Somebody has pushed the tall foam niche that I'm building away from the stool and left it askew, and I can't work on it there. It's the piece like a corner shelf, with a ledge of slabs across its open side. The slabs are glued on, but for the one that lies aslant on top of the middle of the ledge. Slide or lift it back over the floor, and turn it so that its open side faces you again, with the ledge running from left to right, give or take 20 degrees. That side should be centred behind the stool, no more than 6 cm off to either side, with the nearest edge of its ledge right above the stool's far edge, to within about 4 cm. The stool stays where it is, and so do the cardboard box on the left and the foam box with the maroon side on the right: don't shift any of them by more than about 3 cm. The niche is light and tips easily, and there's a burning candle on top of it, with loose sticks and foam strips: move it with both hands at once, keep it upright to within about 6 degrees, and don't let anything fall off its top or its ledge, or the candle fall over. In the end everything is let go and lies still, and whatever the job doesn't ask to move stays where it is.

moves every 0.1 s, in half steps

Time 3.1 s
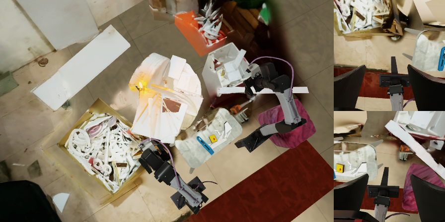C574 R625798371471588537579500561087 L482796264471588537580501560087

R487506509497502507500 L516498501499502506500
R472512520495504513500 L530496504499504513500
R451522535489506523500 L552496505502504520500
R433530540485506530500 L564488501505502528500
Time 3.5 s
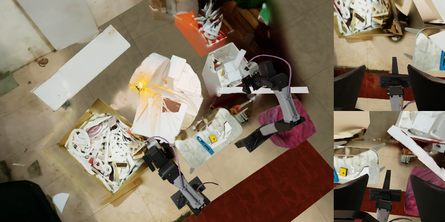C574 R620799375467587537580505560087 L488798266469587538583506555087

R443526530485506528500 L551486493506498525500
R444526528482506530500 L541494496507492524500
R437524532483508534500 L540506501508490526500
R438524534483508534500 L541510503507492524500
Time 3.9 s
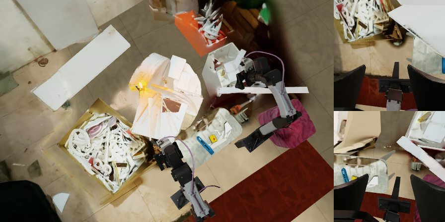C574 R611803382456583533580519557087 L498798268460581542584514553087

R435530533478506535500 L539508507513488525500
R433528537477506536500 L535510515520486525500
R438524534478506535500 L530512515518484522500
R438526534477506536500 L529512521521482519500
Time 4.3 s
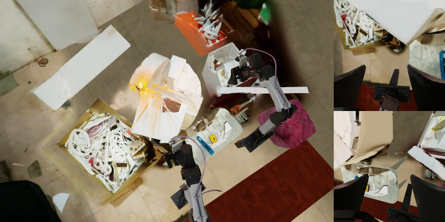C574 R601808389444578528577536552087 L507801272452573549583519553087

R435524536476506539500 L531510534525482519500
R443520530475506535500 L526510530524484517500
R444526528473504534500 L527506535526484516500
R442522532474504536500 L532502541529484516500
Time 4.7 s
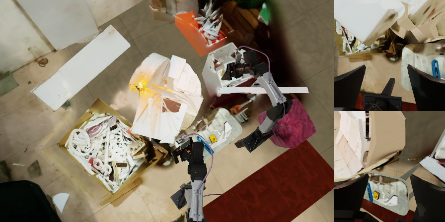C574 R591812396433570524572552546087 L515804280446563556580518557087

R446520531475504535500 L532500541528486515500
R448522530473502534500 L531504547525486514500
R448522530474502536500 L534504552525486514500
R450520530474502536500 L537504552525488514500
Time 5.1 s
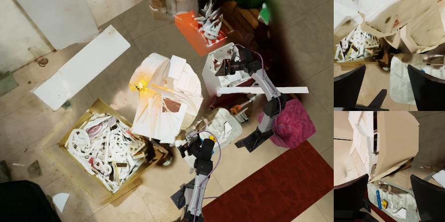C574 R582816403423560521563567540087 L523805290442552563579514560087

R452520526473500534500 L539500551525488514500
R452520526470498534500 L540496553525488514500
R455520527470498534500 L537496552522488514500
R455516527470498534500 L538496554522488514500
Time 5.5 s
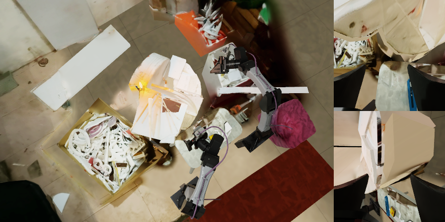C574 R574821409414549516551580531087 L532807300439541567577511563087

R456508528473496534500 L539488556525490514500
R459504524474496533500 L541482554525490514500
R457504526474494533500 L539480556525488514500
R456498524474492533500 L538476561525488514500
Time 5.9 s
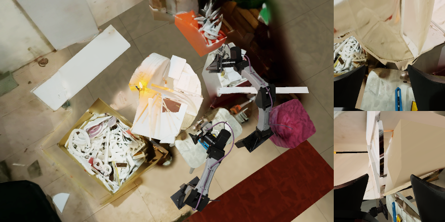C574 R566826415408536512538590523087 L540808311435530570575507566087

R458496520474490533500 L537470559524488513500
R457496516473488531500 L533470560520486515500
R458494513472486530500 L533472565519484516500
R460492509475486527500 L528476556514484517500
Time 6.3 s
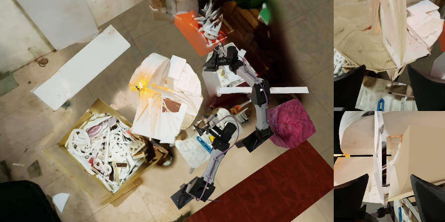C574 R560828421403522507523596515087 L547808323431519570571502570087

R460494502476486525500 L520480552513482518500
R462492495476484522500 L514478547512480516500
R465492493478486518500 L508480539506482515500
R475492493482488513500 L503484525502484513500
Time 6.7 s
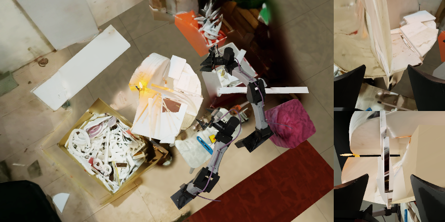C574 R555829422401511501511599507087 L550808332425511565566501575087

R480490492485488510500 L499482520503486510500
R481486494491490511500 L497480520503486508500
R481488494493490510500 L497484520503488508500
R483492493491490509500 L496488518502488506500
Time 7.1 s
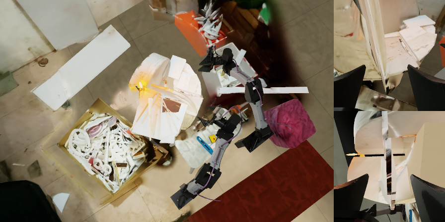C574 R553829422400506499506600502087 L552807336422507563563500578087

R485494493493490507500 L495490513500490507500
R485494493496492508500 L493490515500488507500
R485492493496492508500 L489490515499488506500
R485492493497492507500 L488492514497488507500
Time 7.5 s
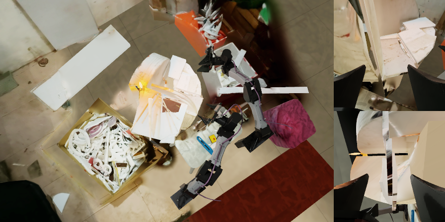C574 R551829422400503497503600499087 L552807339420505560560500580087

R488494494498492504500 L486490508501490504500
R493494493500494503500 L485490503500492503500
R494492495502494503500 L487492499496494505500
R494492495504496502500 L488492501497494502500
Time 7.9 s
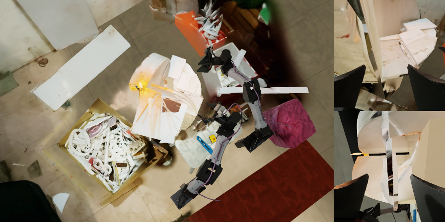C574 R551829422400502495502600497087 L552807339419504559559501581087

R494494495505496504500 L488492501497494502500
R495496493504496502500 L490492503
R497498495 L492490503506496498500
L496496501
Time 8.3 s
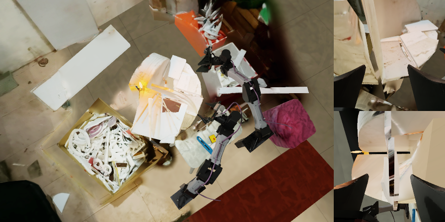C574 R550828421400501494501600499087 L551805339418504558558500582087

hold
L498506497495500503500
L499506498
L499506498
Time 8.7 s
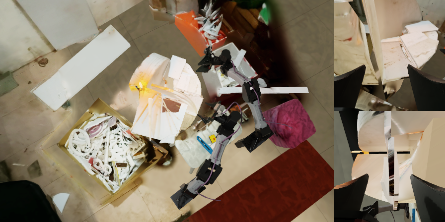C574 R550828421400501493501600499087 L551805339418504557557501582087

L500506500
L500506500
L500506500
L500506500
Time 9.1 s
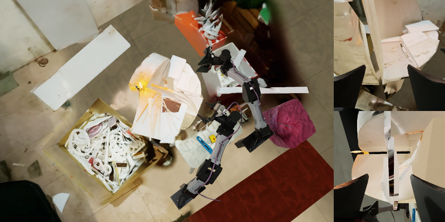C574 R550828421400501493501600498087 L551805339418504557557501582087

L500504500
hold
hold
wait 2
R493500500 L494500502500498500493
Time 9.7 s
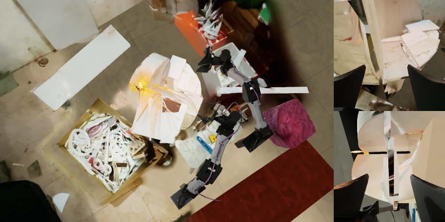C574 R550828421400501493501600498087 L551806339418504557557502582086

R485502496 L487500502500496500493
R468504489 L472500505500492500485
R451506483 L461498508500490500489
R436506479 L449498511502488499484
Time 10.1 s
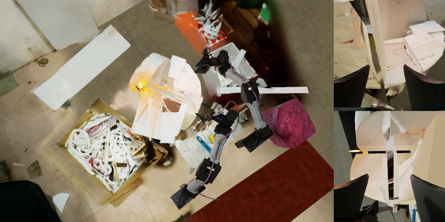C574 R545828418400501491501600498087 L545806340416504554554502584068

R433506481 L450496513502488499490
R449504490501506502500 L462492512502490499494
R459502497501508502487 L472490512503492498494
R468500503500508500487 L479484515505494497495
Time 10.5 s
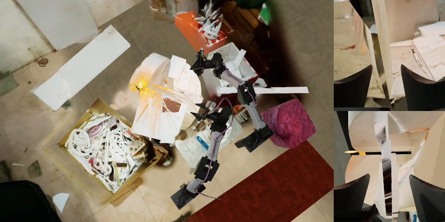C574 R536830414401501490501600499078 L538808341412504548548506587058

R469498505500508500492 L480480514509496496500
R471498501500506500500 L483478514509496496500
R476498500501506502500 L488482511508498497500
R482500503 L494484509
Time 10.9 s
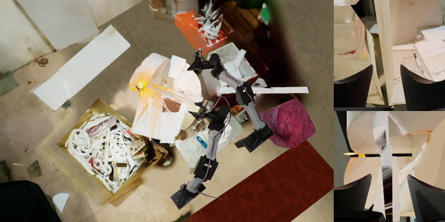C574 R532829413400501490502600499075 L534808342411504545546503589056

R485500506500506500483 L495484511503500498494
R483498504500506500483 L493486510502500499494
R482498503500506500491 L492484513
R480500499 L492482513506500498500
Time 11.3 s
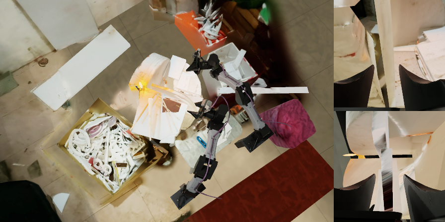C574 R530829412400501491502600499058 L532808343410504544544504590051

R486500500 L496482512506500498500
R492502506 L501484509
R496502508 L503488508
R499502508 L504486509
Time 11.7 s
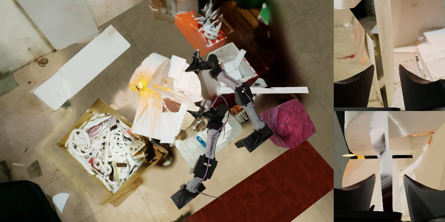C574 R529829412400502491502600499058 L532808343410503544544504590051

R499500508 L506484508
R499500508 L506484508
R499500506 L505484507
R499500506 L503490505
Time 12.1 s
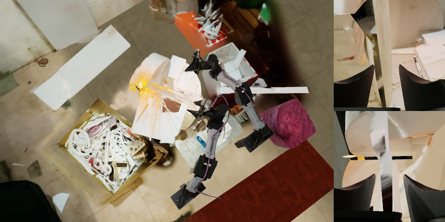C574 R528829412400502493502600499058 L532806344410503544544502590051

L502496503
hold
hold
hold
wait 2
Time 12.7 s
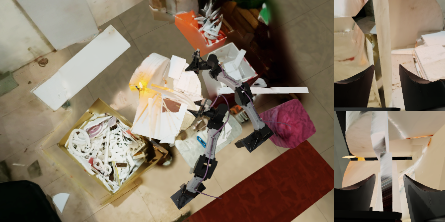C574 R528829413400502493502600499058 L532806344410503544544501590051

R500500500500498500477 L500500500499502498485
R500498500500498500477 L500500500500500500485
R502498499500500500460 L500496503505500497460
R500498497500500500464 L498498501503500498464
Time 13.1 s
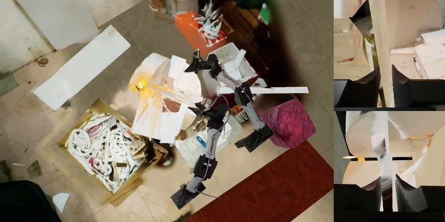C574 R528829413400501493501600499019 L532806344410504544544503590019

R500498497500498500477 L499500498503500498480
R502500499497500500486 L502500503502504499484
R502500499497500500486 L502500503502504499484
R502500499497500500486 L504500502500504500484
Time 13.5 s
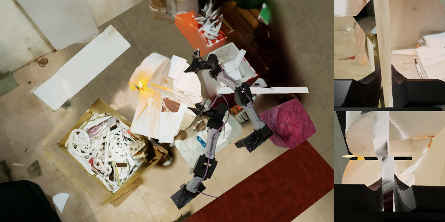C574 R528829413400501494501600500015 L531806343409503542542501591017

R502494499497500502490 L504492502498504501490
R502488499497500507490 L505482504498504504490
R502480499497500510490 L504476502496504508490
R502472496495498511490 L502474499493504510490
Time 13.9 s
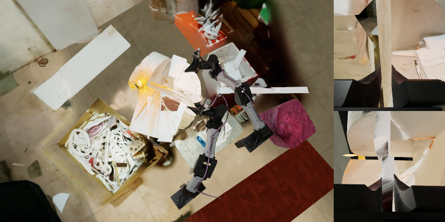C574 R528829414400499495499600500014 L531805344409501542542500591016

R501462494495498511490 L504470495490504510490
R500450493495498511490 L504466495490504510490
R500444493497498510490 L505464494492504506490
R501438494500498510490 L504466492493502505490
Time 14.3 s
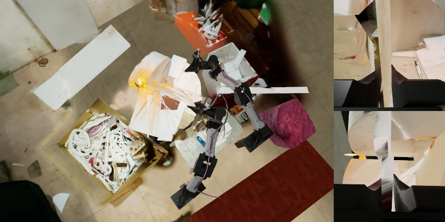C574 R528828414400497495497600498015 L531803345409500542542503591016

R501438494501498509490 L505468494
R501440494501498509490 L505468494
R501438494503498510490 L505468494
R501438494501498509490 L505468494
R501440494501498509490 L505468494
R501438494503498510490 L505468494
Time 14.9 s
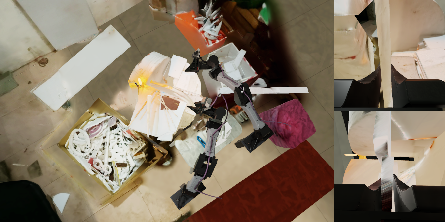C574 R528828414400497495497600497015 L531802345409500543542504590016

R499440496501498509490 L504472492
R500444497503498508490 L504478492
R502446499506500508490 L504484492
R502452499506500508490 L505488494
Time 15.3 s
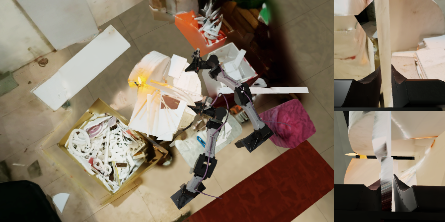C574 R528826413400496493496600495015 L531800344410500543543505590016

R502462499506500505490 L504494495
R502466499506500505490 L503498498
R502472499506502505490 L503500498
R501478502505502504490 L504504499
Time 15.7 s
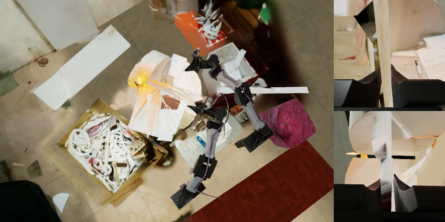C574 R528824413400494492495600496016 L531798344410499543543505590016

R501482502 L503506500
R501482502 L503506500
R501484502 L503506500
R501484502 L503506500
R501484502 L501506502
R501484502 L501506502
R501486502 L501504502
R501486502 L501504502
R500486500 L501504502
R500486500 L501504502
R501486502 L501504502
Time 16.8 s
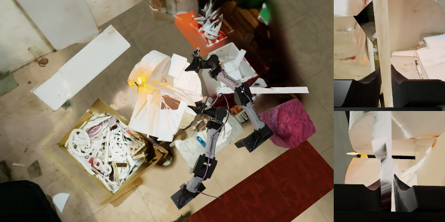C574 R528823413400494492494600496016 L531798344410499543543505590016

R500486500 L501504502
R500488500 L501504502
R500492500
R497494500
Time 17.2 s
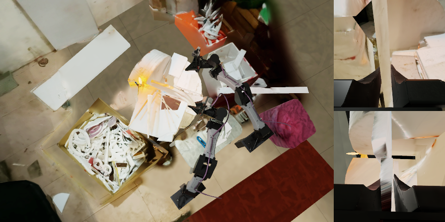C574 R529822413400494493494600498016 L531798344410499543543504590016

R496498498
R496500498
R496500498
R496500498
R496500498
R496500498
R496500498
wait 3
R499498498500502500490 L500504503498504501490
R500496500501504502490 L498504504
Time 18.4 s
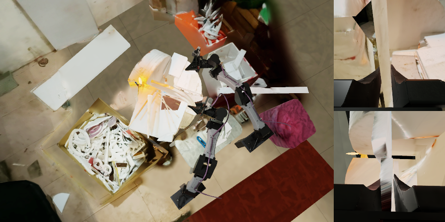C574 R529822413400494493494600499016 L531799344410500543543504590016

R503496500501508502490 L495504503500510500490
R507496500501514502490 L492502506500514500490
R512500499500518500490 L487500506502520499490
R512504499498520501490 L486500508502522499490
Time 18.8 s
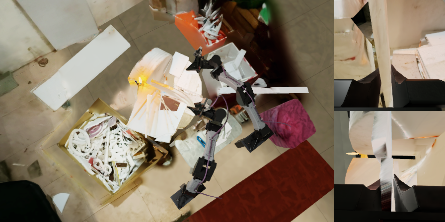C574 R530819412400492498492600502016 L529798342412500547547505588017

R514510500497524500490 L483502510502526499490
R518514497497526500490 L481502511502530499490
R521514495496530498490 L480502509502534499490
R520514493496532498490 L480502509502536499490
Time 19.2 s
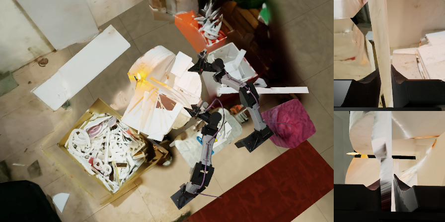C574 R533819411401492509492600503016 L524798341418500557557504582017

R523514491496534498490 L479502508500538500490
R526516492494536499490 L480504509500542500490
R528518488494540499490 L481506511498544501490
R531518488494540499490 L482506513498546501490
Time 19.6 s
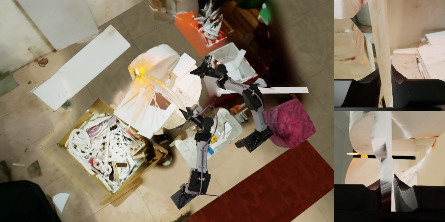C574 R537819406403493525494600504016 L518798339427501569569504573017

R534518486496542501490 L484504512498548501490
R536516482496542501490 L485504510498550501490
R540516477496544501490 L489502508498550501490
R541514476496544501490 L492502506500552500490
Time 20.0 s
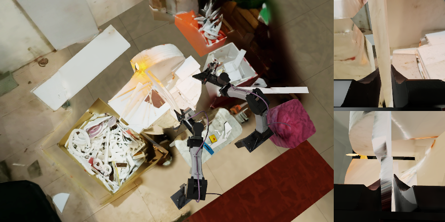C574 R542819400410494543496600505015 L510798338441501581581504559017

R544514472497544502490 L493502505500552500490
R543516467497544502490 L494502502500552500490
R543518464497544502490 L498500501500552500490
R545516463497544502490 L500500500500552500490
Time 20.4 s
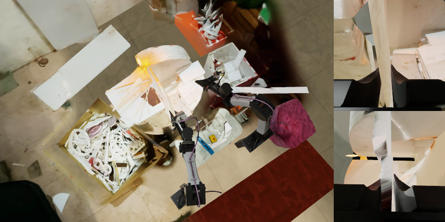C574 R547820391420496561498600505015 L504799336457502590590503543017

R546516460498542501490 L503498498501550502490
R544514459500540503490 L504496495501548502490
R542514458500538503490 L505492494501546502490
R540512457501536502490 L504490492504546502490
